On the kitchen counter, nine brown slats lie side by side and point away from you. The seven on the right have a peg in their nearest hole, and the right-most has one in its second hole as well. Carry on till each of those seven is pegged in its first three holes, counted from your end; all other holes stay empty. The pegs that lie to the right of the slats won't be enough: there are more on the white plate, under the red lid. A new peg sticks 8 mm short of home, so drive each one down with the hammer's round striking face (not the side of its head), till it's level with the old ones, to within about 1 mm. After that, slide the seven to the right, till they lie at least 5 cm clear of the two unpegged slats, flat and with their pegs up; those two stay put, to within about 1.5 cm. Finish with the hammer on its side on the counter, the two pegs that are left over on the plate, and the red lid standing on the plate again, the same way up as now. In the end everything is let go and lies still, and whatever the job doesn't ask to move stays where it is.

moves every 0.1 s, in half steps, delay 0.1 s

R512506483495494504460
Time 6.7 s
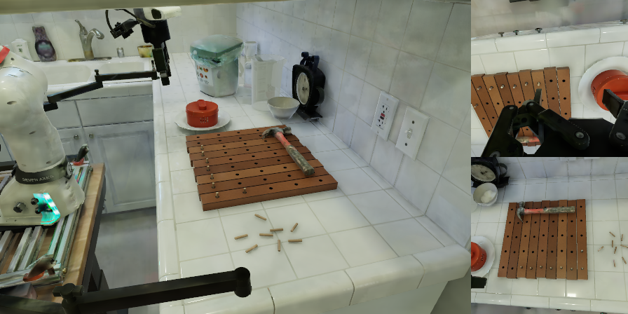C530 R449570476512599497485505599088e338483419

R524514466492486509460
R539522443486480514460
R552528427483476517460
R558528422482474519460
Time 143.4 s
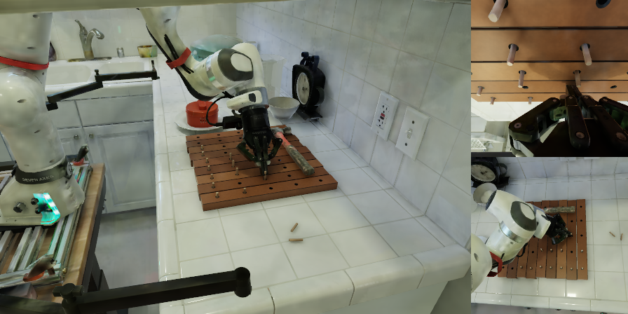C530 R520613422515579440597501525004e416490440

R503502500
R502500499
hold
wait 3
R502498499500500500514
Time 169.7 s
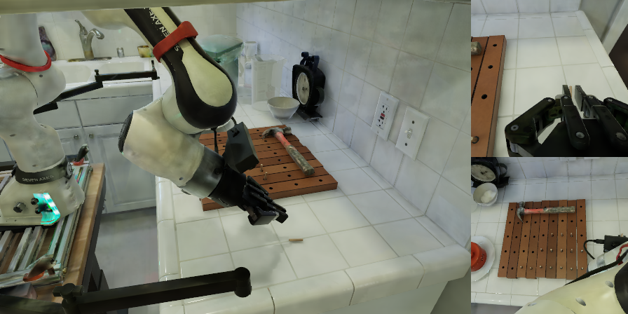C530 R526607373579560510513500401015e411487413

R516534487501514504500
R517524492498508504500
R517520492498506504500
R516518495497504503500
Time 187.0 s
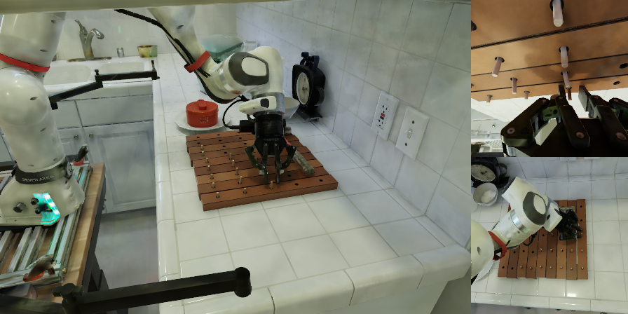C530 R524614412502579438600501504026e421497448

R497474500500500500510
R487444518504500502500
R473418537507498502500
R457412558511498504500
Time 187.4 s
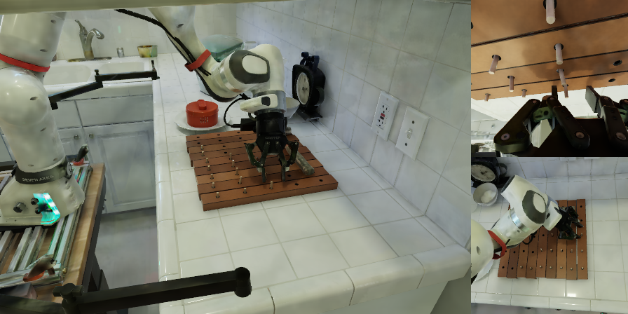C530 R525612413503579439600499504046e420496447

R442414575515498506500
R430426582516496507500
R432448559512496508500
R427462559512496508500
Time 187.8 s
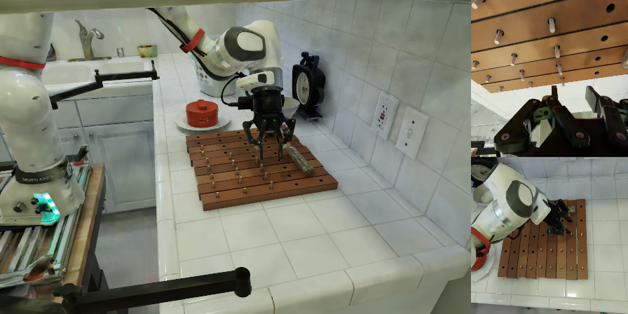C530 R523601423505583444600498505046e414490445

R425470563513496510500
R421472574513496510500
R430476559510496510500
R428480563512496508500
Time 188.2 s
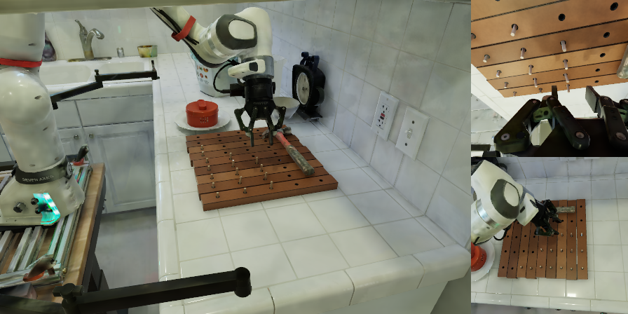C530 R517597434505586449600499507046e408487443

R426488564512498508500
R422492573513498507500
R431492555508500507500
R430490559509500505500
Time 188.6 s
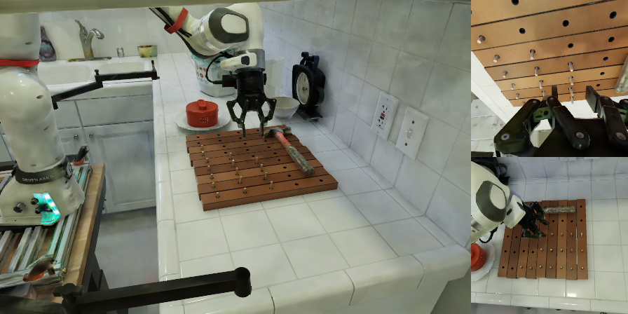C530 R511596444504589455600500509046e404485442

R426492562509500505500
R422492573512500506500
R431492555509502505500
R430490556509502505500
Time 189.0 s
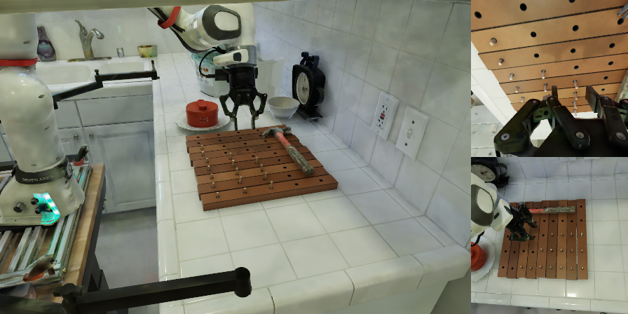C530 R506596455504592461599500511046e401483442

R430492559509502505500
R424492569512500506500
R435492553509500505500
R433492554508500504500
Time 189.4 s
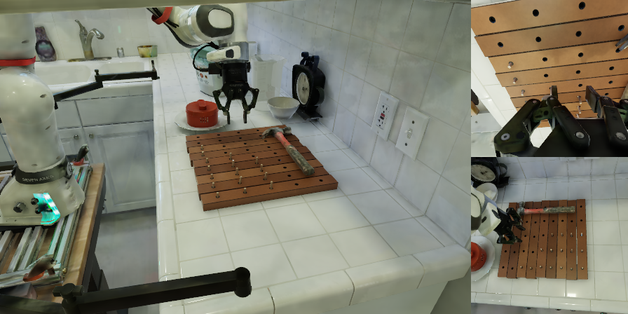C530 R500596466503594466599501512046e399482442

R431492558511502504500
R427494569511500504500
R437494553510500502500
R437494556510500502500
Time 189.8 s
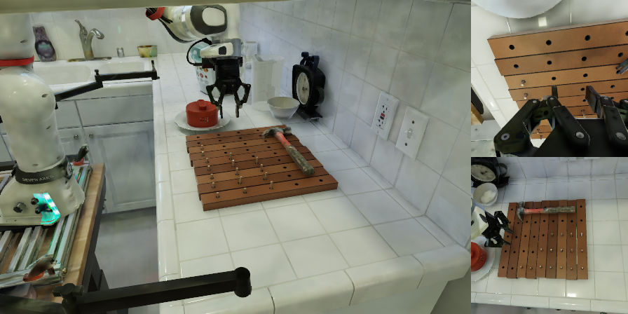C530 R494596476503596471599501514046e397481442

R437496559512500503500
R433496569512500503500
R443496554511500501500
R443496556511500501500
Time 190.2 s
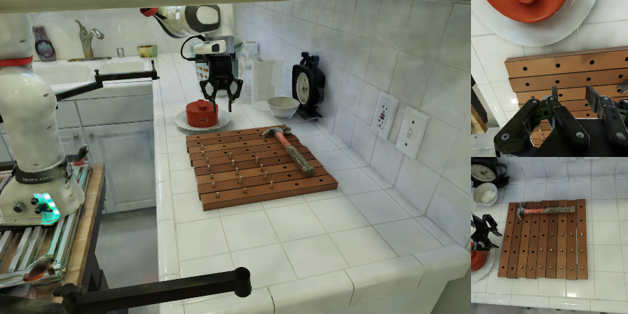C530 R489596485501597476599502515046e395481442

R441498560511500501500
R437498569514500502500
R445498552511502501500
R444498555511502501500
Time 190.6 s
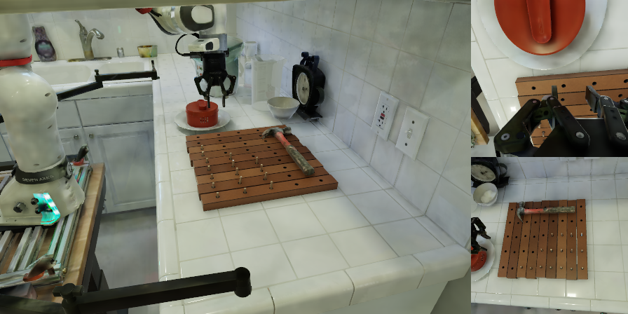C530 R482596497501598483599502516046e394481443

R442498559511500501500
R439498564514500502500
R446498551511500501500
R450498543511500501500
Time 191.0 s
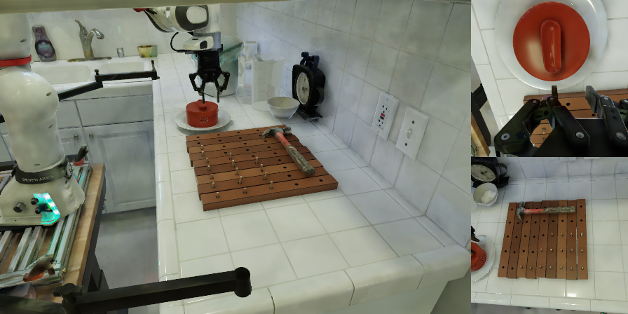C530 R478596507500599488598502517046e393481444

R456498535511500501500
R458498531511502501500
R460498527508500501500
R463498517507500502500
